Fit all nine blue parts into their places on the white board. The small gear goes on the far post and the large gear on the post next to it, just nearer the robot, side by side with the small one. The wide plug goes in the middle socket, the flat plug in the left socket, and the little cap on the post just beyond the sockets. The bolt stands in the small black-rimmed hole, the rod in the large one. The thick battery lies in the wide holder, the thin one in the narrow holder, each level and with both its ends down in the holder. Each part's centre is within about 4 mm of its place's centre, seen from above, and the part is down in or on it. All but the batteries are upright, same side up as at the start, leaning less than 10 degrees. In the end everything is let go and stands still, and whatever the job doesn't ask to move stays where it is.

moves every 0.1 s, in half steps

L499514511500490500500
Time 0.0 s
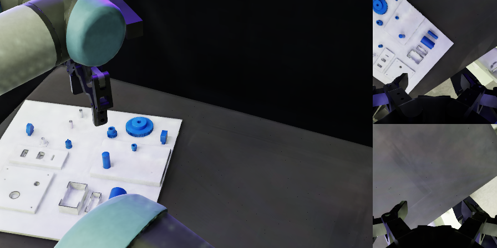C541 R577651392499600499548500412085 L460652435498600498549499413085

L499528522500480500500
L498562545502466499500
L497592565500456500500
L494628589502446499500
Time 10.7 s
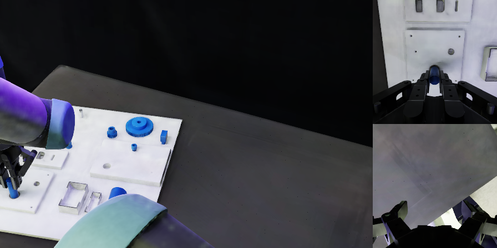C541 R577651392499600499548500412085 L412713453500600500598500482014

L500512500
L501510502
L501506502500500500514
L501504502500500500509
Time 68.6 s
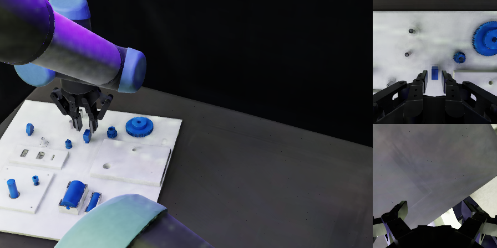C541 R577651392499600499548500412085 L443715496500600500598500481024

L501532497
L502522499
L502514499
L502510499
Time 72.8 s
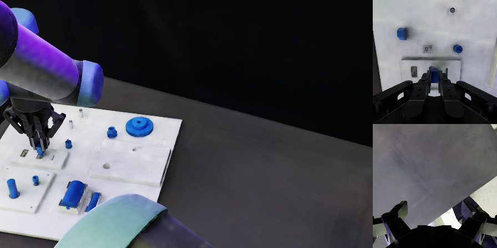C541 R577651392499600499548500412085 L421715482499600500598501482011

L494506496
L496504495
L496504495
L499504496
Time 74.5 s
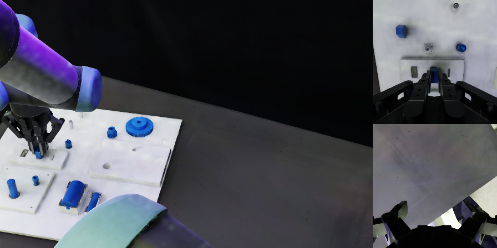C541 R577651392499600499548500412085 L420718481499600500598501482011

L500508500
L500508500
L500508500
L500506500
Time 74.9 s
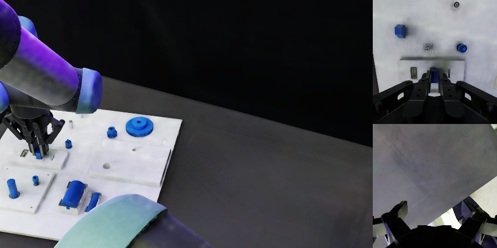C541 R577651392499600499548500412085 L420719481499600500598501482011

L500506500
hold
hold
hold
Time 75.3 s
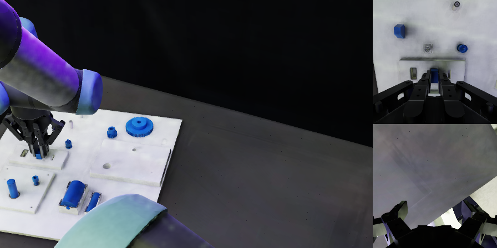C541 R577651392499600499548500412085 L420719481499600500598501482011

hold
hold
L500500500500498500514
L500498500500498500509
L500498500500498500509
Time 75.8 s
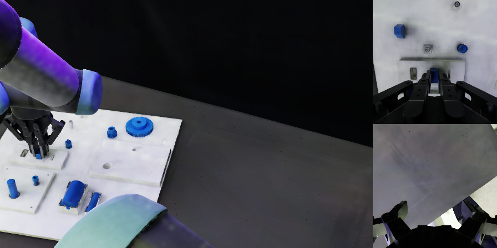C541 R577651392499600499548500412085 L420719481499600500598501482015

L500496500500500500509
L500482500
L500468500
L496452508
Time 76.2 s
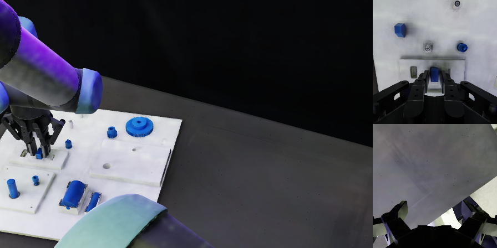C541 R577651392499600499548500412085 L420718481499600499598501482020

L492440515
L479448545502502499506
L468460572502504499506
L454474602502504499506
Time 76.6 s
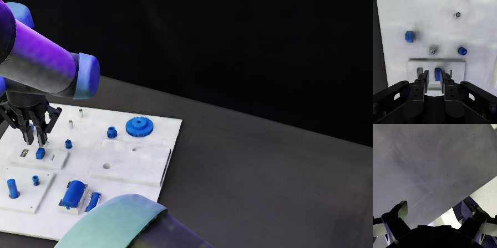C541 R577651392499600499548500412085 L418713485499600499598501482023

L444486622502506499506
L449498612
L456508595
L469508565
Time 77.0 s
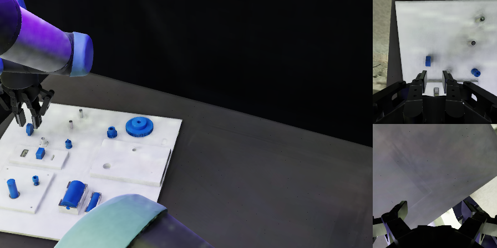C541 R577651392499600499548500412085 L412712498499600500598501480026

L480506541
L489502523
L496500512
L498498507
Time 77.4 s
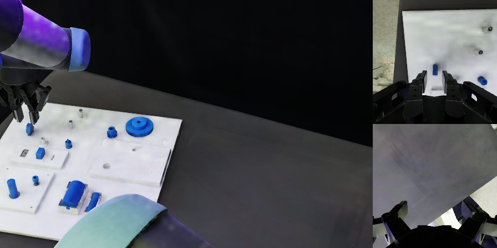C541 R577651392499600499548500412085 L410713502499600500598501479026

hold
hold
L503498497
L503498497
L503498497
L503498497
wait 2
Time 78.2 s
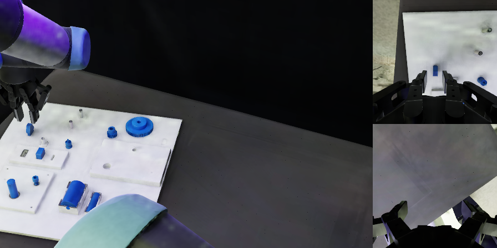C541 R577651392499600499548500412085 L410713502499600500598501479026

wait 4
L500514500500502500500
L499528498
L500536500
L500542500
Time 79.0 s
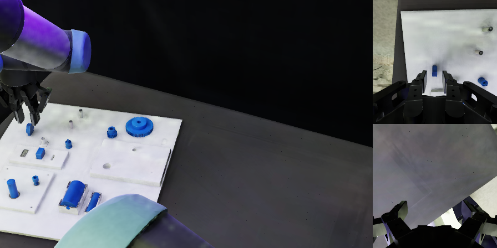C541 R577651392499600499548500412085 L410715502499600500598501479026

L500534500
L500526500
L500518500
L500512500
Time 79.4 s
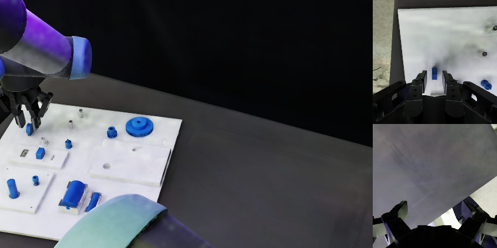C541 R577651392499600499548500412085 L410718502499600500598501479026

L500508500
L500504500
hold
hold
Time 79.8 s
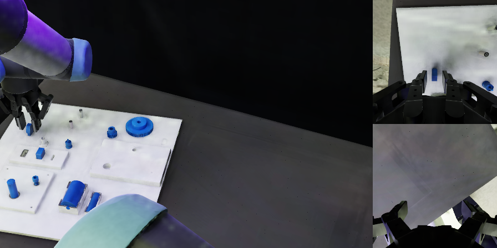C541 R577651392499600499548500412085 L410719502499600500598501478026

hold
hold
L500498500499502498474
L500498500499502498474
L500498500500502500474
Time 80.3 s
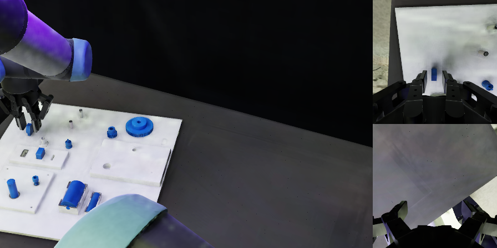C541 R577651392499600499548500412085 L411719501500600500597500478019

hold
L498496501500500500488
L498496501500498500491
L499496503500498500491
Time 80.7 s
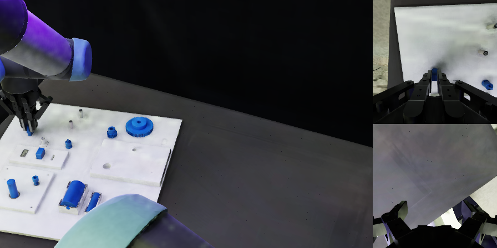C541 R577651392499600499548500412085 L411719501500600499597500477008

L499498503500498500491
hold
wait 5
L499486498
L499472498
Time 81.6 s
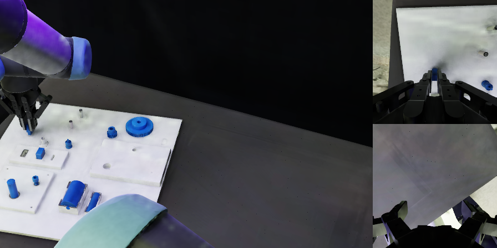C541 R577651392499600499548500412085 L410718502500600499598500478008

L500466477
L500462458502498499491
L503474421502496499491
L503490389501494502491
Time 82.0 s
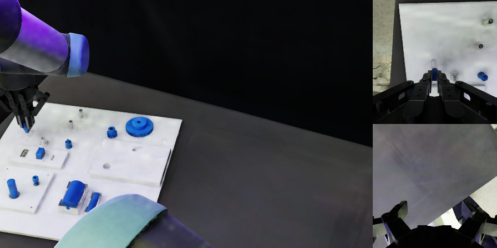C541 R577651392499600499548500412085 L410714497500600500598500479008

L505506391501494502491
L504516401
L503516429
L502514455
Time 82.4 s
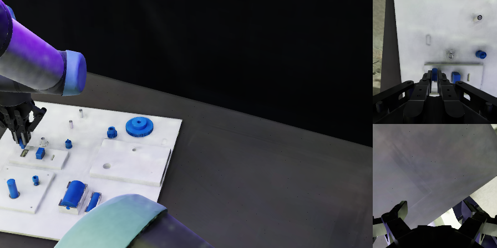C541 R577651392499600499548500412085 L411715486499600500598501482008

L502508474
L502506487
L502504493
L503502495
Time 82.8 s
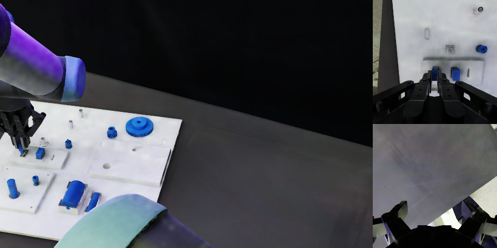C541 R577651392499600499548500412085 L411716484499600500598501482008

hold
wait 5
L500502500
L499506498
L499510498
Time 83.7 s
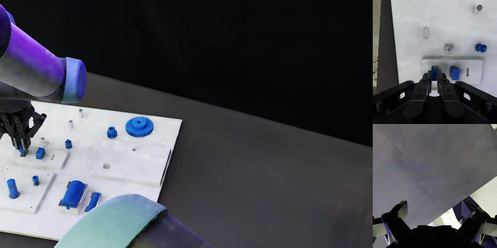C541 R577651392499600499548500412085 L411716483499600500598501481008

L499514498
L499516498
L499518498
L499516498
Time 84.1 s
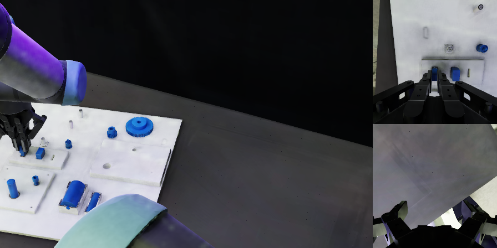C541 R577651392499600499548500412085 L411717483499600501598501481008

L499516498
L499514498
L499512498
L499512498
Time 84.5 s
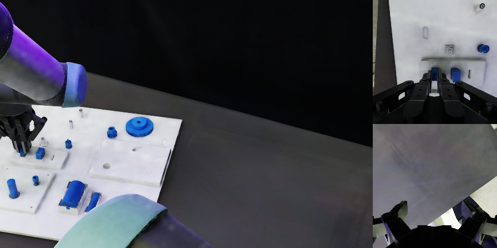C541 R577651392499600499548500412085 L411718483499600501598501481008

L499512498
L499510498
L499510498
L499508498
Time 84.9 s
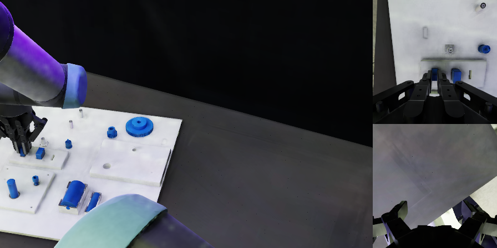C541 R577651392499600499548500412085 L411719483499600501598501481008

L499506498
L499506498
L499504498
hold
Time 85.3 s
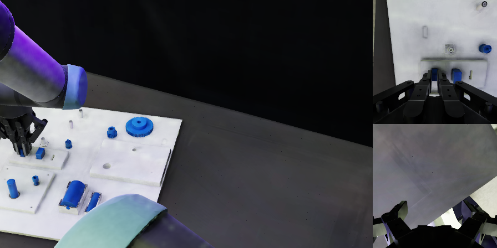C541 R577651392499600499548500412085 L411719483499600500598501481008

hold
hold
L500500500499498498514
L500498500499498498509
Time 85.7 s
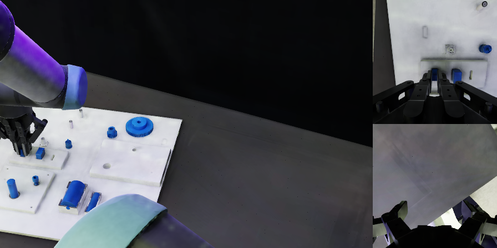C541 R577651392499600499548500412085 L411720483499600500598501482008

L500498500499498498509
L500496500500500500509
L500482500
L501468502
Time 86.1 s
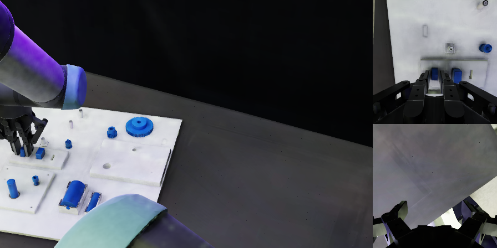C541 R577651392499600499548500412085 L411719483500600500598500482017

L501454502
L501442504
L509450508
L517462511
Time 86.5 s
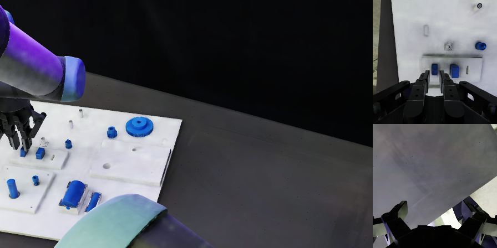C541 R577651392499600499548500412085 L411715482499600499598500482017

L548474522502500499512
L577482533502500499512
L608488544502500499512
L631494550502500499512
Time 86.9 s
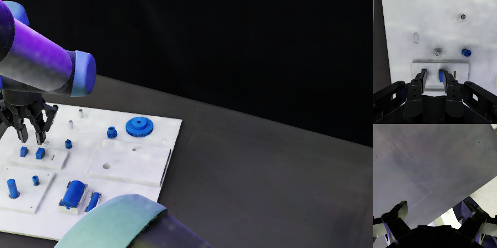C541 R577651392499600499548500412085 L419713485500600500598500482029

L621502545
L604508539
L572508526
L546504518
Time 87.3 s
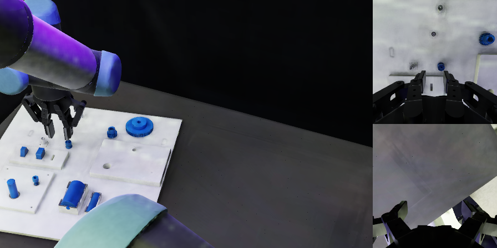C541 R577651392499600499548500412085 L431714490500600500598500482029

L527502512
L516498509
L509496508
L506496506
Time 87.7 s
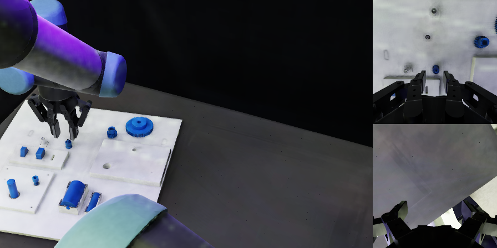C541 R577651392499600499548500412085 L433714490500600500598500482029

L504496507
L504496505
L501498502
hold
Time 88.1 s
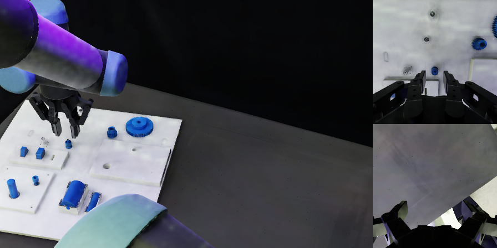C541 R577651392499600499548500412085 L434714491500600500598500482029

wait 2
L499510498
L499520496
L499532496
L499542496
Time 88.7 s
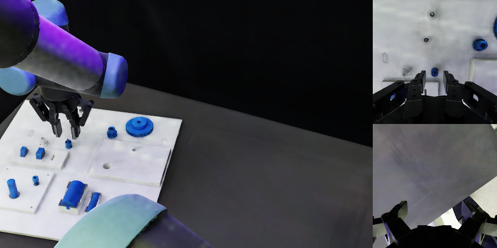C541 R577651392499600499548500412085 L434715491500600501598500482029

L499542496
L499540496
L499530496
L498520494
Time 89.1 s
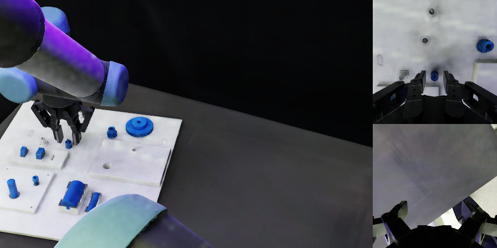C541 R577651392499600499548500412085 L434720491500600501598500482029

L498512494
L498508494
L498506494
L498506494
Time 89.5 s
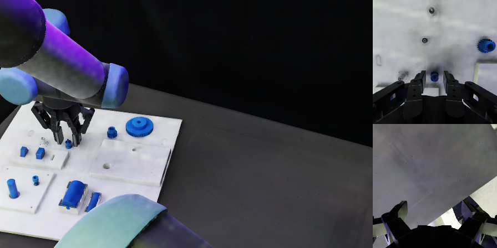C541 R577651392499600499548500412085 L434720491500600501598500482029

L499506496
L499504496
hold
hold
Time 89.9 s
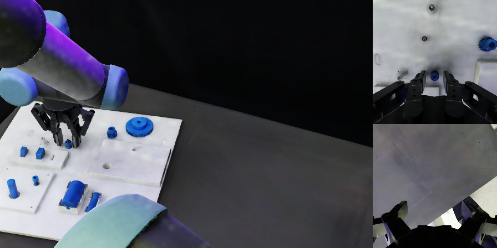C541 R577651392499600499548500412085 L434721491500600500598500482029

hold
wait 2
L501498502500500500470
L501498502500500500470
L501498502500500500470
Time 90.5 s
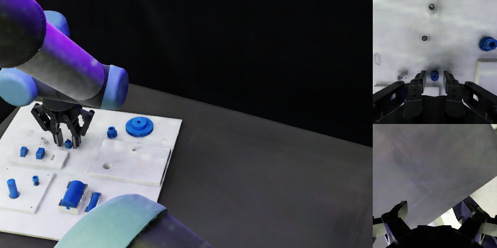C541 R577651392499600499548500412085 L433721491500600500598500482022

hold
L501498502500500500485
L501498502500500500488
L501498502500500500488
L500500500500500500488
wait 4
L500500500
hold
L500486500
L500472500
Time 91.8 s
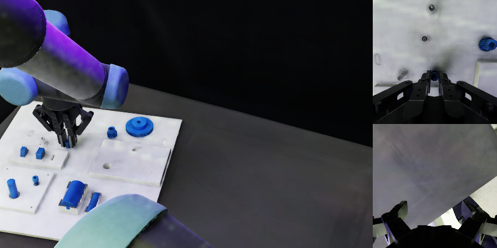C541 R577651392499600499548500412085 L434721491500600500598500482012

L488456502
L474444505
L444456510
L416472514
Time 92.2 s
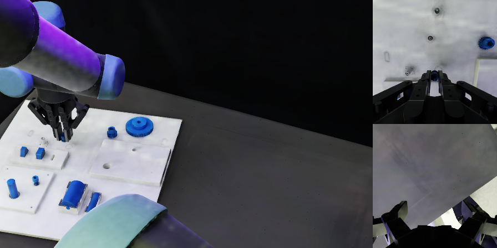C541 R577651392499600499548500412085 L431716491500600500598500482012

L414490514
L420504514
L444508509
L464508506
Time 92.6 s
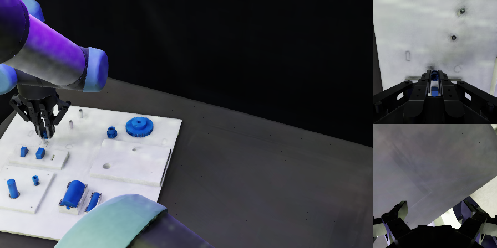C541 R577651392499600499548500412085 L421716492500600500598500482012

L480506505
L491502503
L495502504
hold
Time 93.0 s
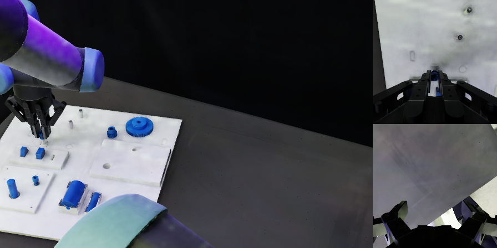C541 R577651392499600499548500412085 L420716493500600500598500482012

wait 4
L501500497
L501500496
L501504496
L501506496
L501508496
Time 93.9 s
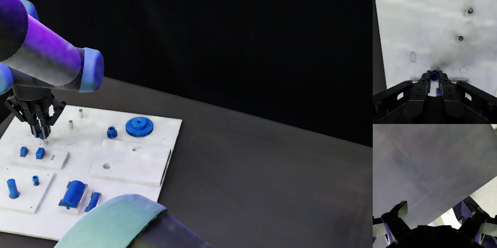C541 R577651392499600499548500412085 L419716493500600500598500482012

L501510496
L501512496
L501514496
L501512496
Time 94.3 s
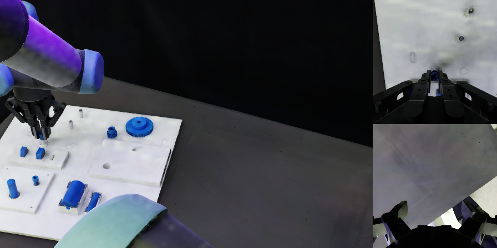C541 R577651392499600499548500412085 L419717493500600500598500482012

L501510496
L501508496
L501506496
L499504496
L499504498
L499504498
L499504498
L499502498
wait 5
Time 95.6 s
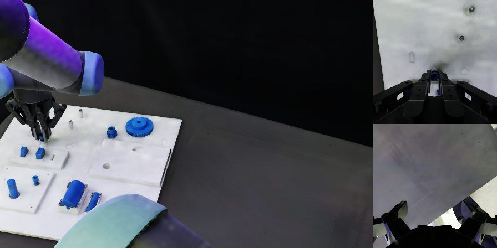C541 R577651392499600499548500412085 L419718493500600500598500482012

L499500498500500500514
L499498498500500500509
L499498498500500500509
L499496498500500500509
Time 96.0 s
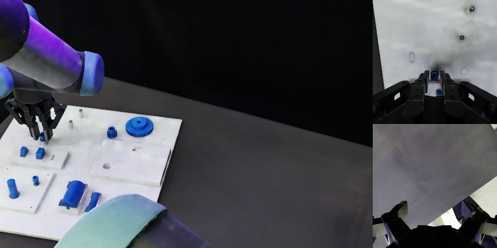C541 R577651392499600499548500412085 L419718493500600500598500482020

L499482498
L500466500
L500452500
L501440502
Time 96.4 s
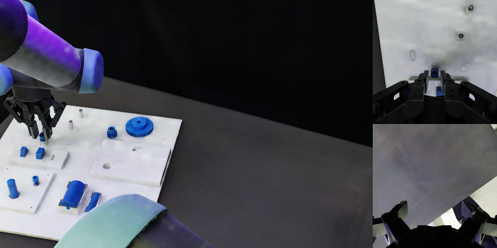C541 R577651392499600499548500412085 L419716492500600499598500482021

L508448506
L515460508
L549472515502500499511
L579482522502500499511
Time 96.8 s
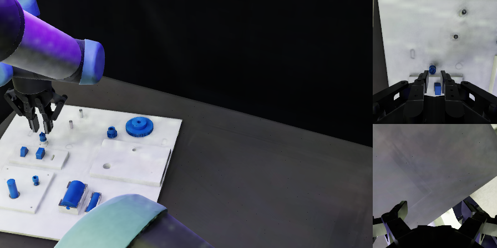C541 R577651392499600499548500412085 L421712492500600499598500482021

L629486532502500499511
L668490540502500499511
L681502542
L685514541
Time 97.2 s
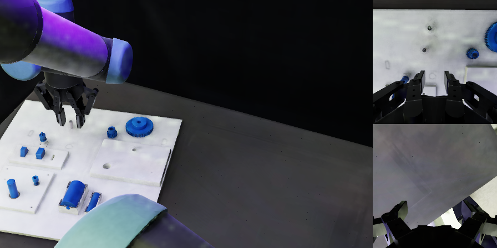C541 R577651392499600499548500412085 L439711496500600500598500482032

L653520535
L621524526
L580518519
L549512513
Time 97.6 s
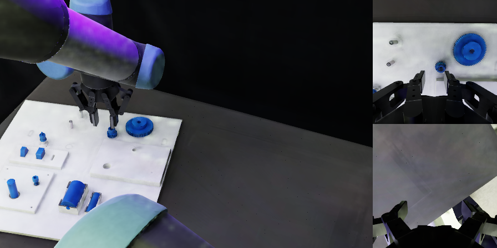C541 R577651392499600499548500412085 L454714499500600500598500482032

L527504510
L515500508
L509498508
L506496506
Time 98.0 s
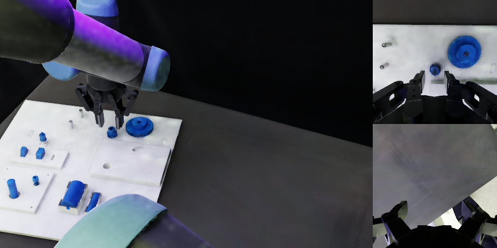C541 R577651392499600499548500412085 L456715500500600500598500482032

L504496505
L501496504
hold
hold
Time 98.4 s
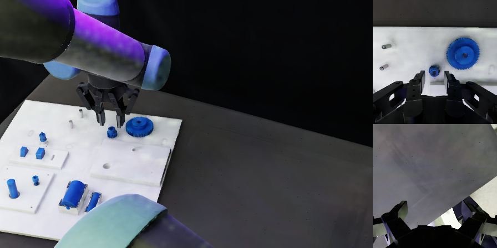C541 R577651392499600499548500412085 L457715500500600500598500482032

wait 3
L499512498
L497524499
L497530499
L497536499
L497530497
